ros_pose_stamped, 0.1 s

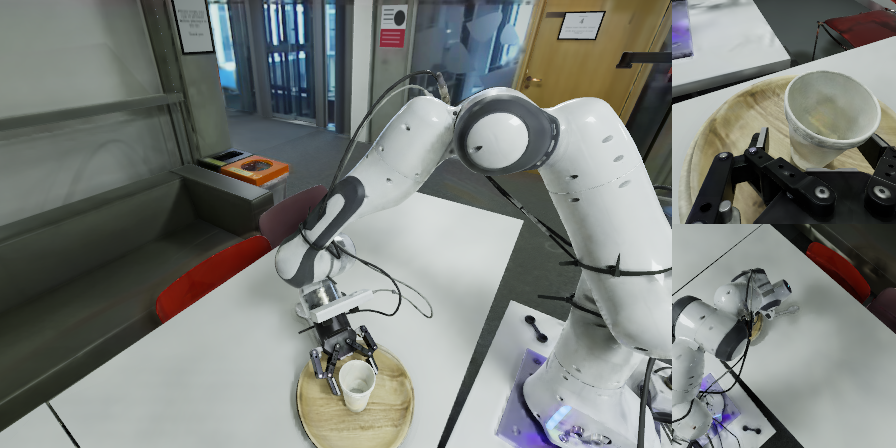R 343 237 75, -76 30 -57, 36 93 0, 88. Camera 131 587 717, 53 -67 -52, -79 -62 1
pose: {position: {x: 0.3426, y: 0.2372, z: 0.0754}, orientation: {x: -0.163, y: -0.872, z: -0.085, w: 0.454}}
gripper: {position: 0.0876}

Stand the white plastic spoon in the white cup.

pose: {position: {x: 0.3911, y: 0.2261, z: 0.0950}, orientation: {x: -0.164, y: -0.882, z: -0.082, w: 0.434}}
gripper: {position: 0.0874}
